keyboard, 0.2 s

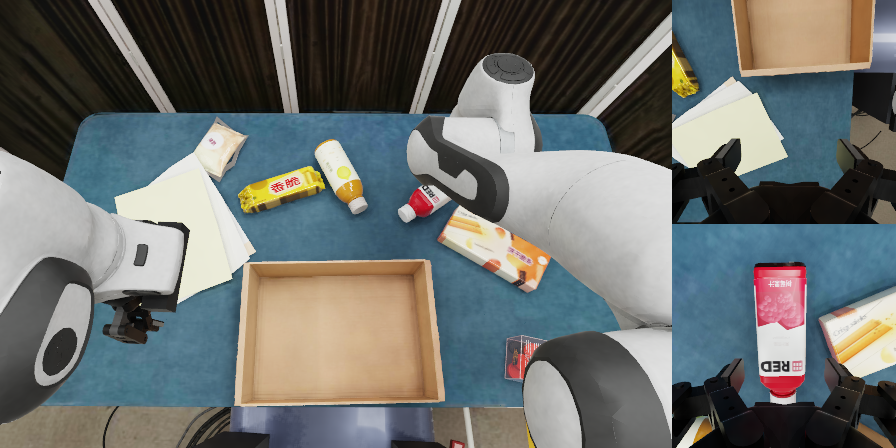R 239 752 394, 0 100 0, 57 0 -82, 72. L -236 544 112, 1 100 2, -4 2 -100, 85. Camera 867, 1 93 36, 100 -1 0

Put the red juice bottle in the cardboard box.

R> f4 w4
